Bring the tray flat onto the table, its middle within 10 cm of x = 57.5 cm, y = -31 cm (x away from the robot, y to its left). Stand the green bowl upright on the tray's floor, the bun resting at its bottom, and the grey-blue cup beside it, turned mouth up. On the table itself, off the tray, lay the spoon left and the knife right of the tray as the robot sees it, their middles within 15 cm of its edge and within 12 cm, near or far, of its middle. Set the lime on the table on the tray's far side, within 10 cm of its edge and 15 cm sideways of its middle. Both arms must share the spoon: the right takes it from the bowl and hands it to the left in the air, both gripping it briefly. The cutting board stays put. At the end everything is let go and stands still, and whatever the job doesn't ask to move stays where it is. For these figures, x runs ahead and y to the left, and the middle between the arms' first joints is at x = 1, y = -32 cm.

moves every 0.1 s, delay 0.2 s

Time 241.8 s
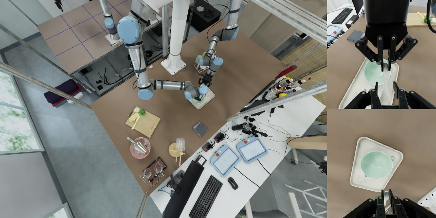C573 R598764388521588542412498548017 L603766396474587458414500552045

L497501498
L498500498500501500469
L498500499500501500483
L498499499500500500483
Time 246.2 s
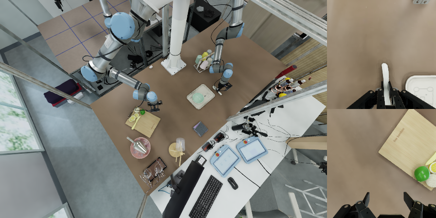C573 R475769347502599511401504485088 L669802405512598485422500438016

R411528472492487501500 L500497501501500500513
R424531476493489501500 L499490502
R445529483495493500500 L498476503
R462526488497495500500 L497462503
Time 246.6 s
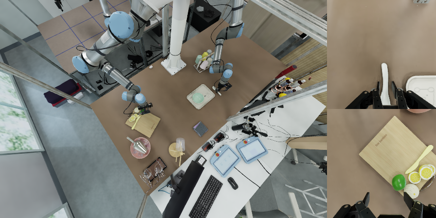C573 R451775339500600504404501473088 L669802405512598485422500438037

R477519493498497500500 L500453504
R487512496 L500447505
R493507498 L501452505
R496504499 L501459505
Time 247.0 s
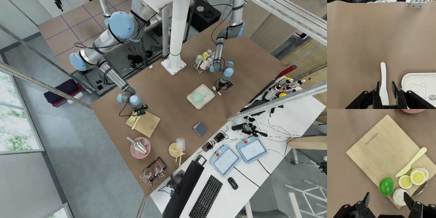C573 R440781336500600500405500468088 L667795405512598486422500438037

R497503499 L502472504
R498502499 L502482503
R498501499 L502490502
L502495502
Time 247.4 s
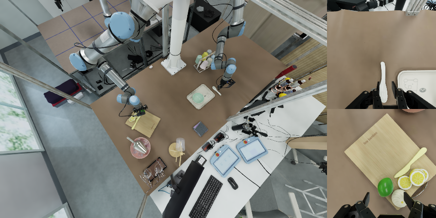C573 R439782335500600500405500467088 L667785406512598486422500438037

L503497502
L503498502
L503499501
L502500501
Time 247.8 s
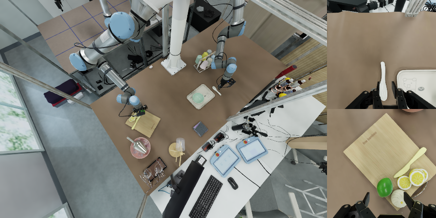C573 R439782335500600500405500467088 L667783406512598486422500438037

hold
hold
hold
hold
